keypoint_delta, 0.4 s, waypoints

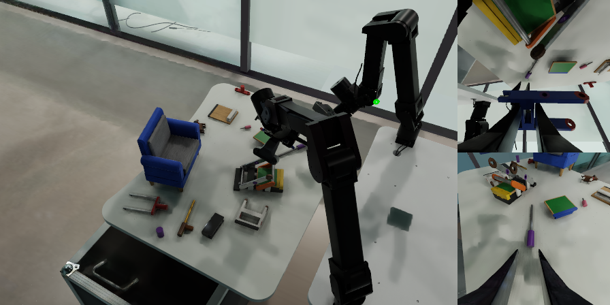R 278 993 949, -75 54 -38, -45 1 89, 33. L 170 890 856, 30 84 45, -78 -5 62, 20. Camera 1024, 0 75 66, 100 0 0

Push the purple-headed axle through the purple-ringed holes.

R473520488499499497495497505 L500500500516501488484499512
